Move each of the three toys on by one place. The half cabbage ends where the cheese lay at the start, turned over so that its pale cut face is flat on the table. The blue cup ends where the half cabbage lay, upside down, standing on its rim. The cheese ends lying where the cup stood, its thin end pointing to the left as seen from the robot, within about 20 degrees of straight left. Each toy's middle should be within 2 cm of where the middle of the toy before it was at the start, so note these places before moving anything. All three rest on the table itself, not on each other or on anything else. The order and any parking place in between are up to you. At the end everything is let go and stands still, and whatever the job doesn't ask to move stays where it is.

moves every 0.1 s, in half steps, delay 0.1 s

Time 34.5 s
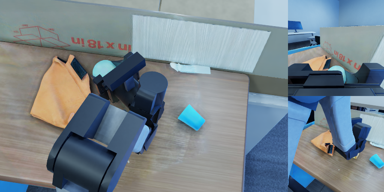C566 R475701352436512576576499565056

R499500497497500501495
R498464499497500501495
R500426500498500499505
R502426505
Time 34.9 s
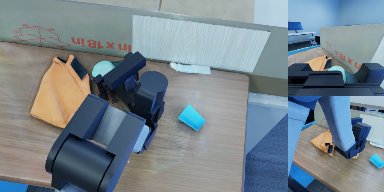C566 R474700350435515575576506564056

R507432514515500491500
R509458515514500493500
R506472511509500495500
R506472511509500495500
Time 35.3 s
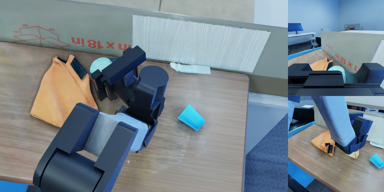C566 R475695350436513575576503565056

R506472511509500495500
R506474511509500495500
R505476509508500497500
R504484506
